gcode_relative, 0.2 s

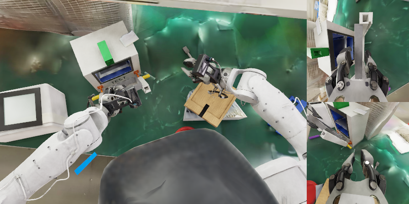R 430 -223 222, 68 66 -32, 72 -69 10, 17. L 414 29 212, 48 -55 -69, -84 -6 -53, 36. Camera 179 -8 1038, 19 -7 -98, -34 -94 0

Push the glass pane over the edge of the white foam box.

T1 G91 G1 X-21.6 Y-18.5 Z-6.6 A-5.3 B-0.7 C1.1 S24.1
T2 G91 G1 X0.0 Y0.0 Z0.0 A0.0 B0.0 C0.0 S36.5
